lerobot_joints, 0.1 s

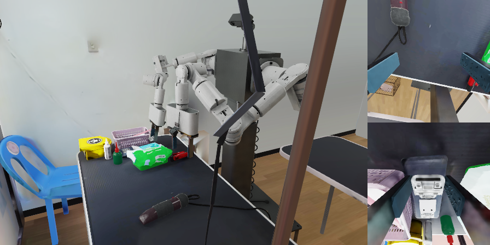R joints -15 82 12 -75 64 90 -121, 456 -164 77, 18 2 -98, -9 100 0, 45. L joints -146 -86 144 -98 -55 123 -92, 432 252 186, 0 1 -100, 34 -94 -1, 93. Camera 749 1150 653, -32 -88 -34, -94 34 0
{"right_j1.pos": -15.2, "right_j2.pos": 82.3, "right_j3.pos": 11.8, "right_j4.pos": -74.5, "right_j5.pos": 64.2, "right_j6.pos": 89.8, "right_j7.pos": -121.3, "right_grip.pos": 48, "left_j1.pos": -146.4, "left_j2.pos": -85.5, "left_j3.pos": 143.7, "left_j4.pos": -98.4, "left_j5.pos": -55.2, "left_j6.pos": 122.7, "left_j7.pos": -92.1, "left_grip.pos": 99}

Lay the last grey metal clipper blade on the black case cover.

{"right_j1.pos": -15.5, "right_j2.pos": 82.0, "right_j3.pos": 11.6, "right_j4.pos": -74.8, "right_j5.pos": 63.9, "right_j6.pos": 89.4, "right_j7.pos": -121.4, "right_grip.pos": 41, "left_j1.pos": -147.0, "left_j2.pos": -85.3, "left_j3.pos": 144.6, "left_j4.pos": -98.1, "left_j5.pos": -55.8, "left_j6.pos": 121.8, "left_j7.pos": -92.5, "left_grip.pos": 100}
